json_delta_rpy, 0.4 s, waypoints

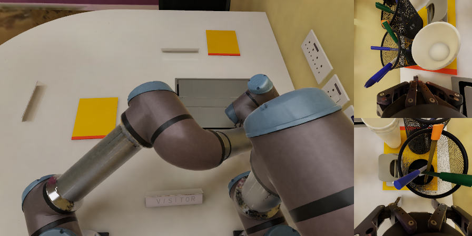R 211 -498 20, 3 -1 -100, -6 -100 0, 88. L 481 -499 31, -7 -64 -77, 5 77 -64, 0. Camera -10 5 857, 53 -3 -85, -2 -100 3

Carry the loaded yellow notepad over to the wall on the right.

{"right": {"position": {"x": -4.4, "y": -0.3, "z": 15.4}, "rotation": {"roll": -0.1, "pitch": -0.1, "yaw": 0.0}}, "left": {"position": {"x": 16.3, "y": -1.9, "z": 41.3}, "rotation": {"roll": -0.4, "pitch": -0.2, "yaw": 0.0}}}
